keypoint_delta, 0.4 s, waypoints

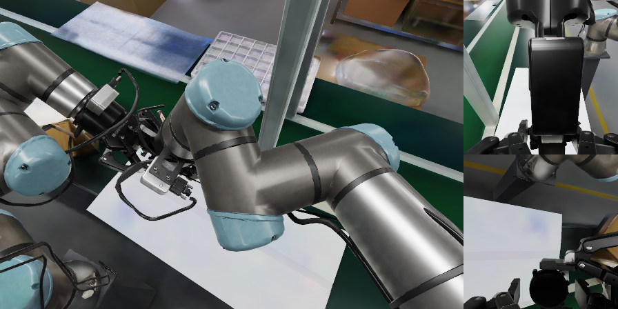R -141 458 247, -45 86 21, -78 -50 37, 67. L -143 460 248, 67 67 -32, -43 0 -90, 53. Camera 759, 1 87 50, 100 -1 0

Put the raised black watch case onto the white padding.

R528477484515504497504507502 L460501520517500536482501463
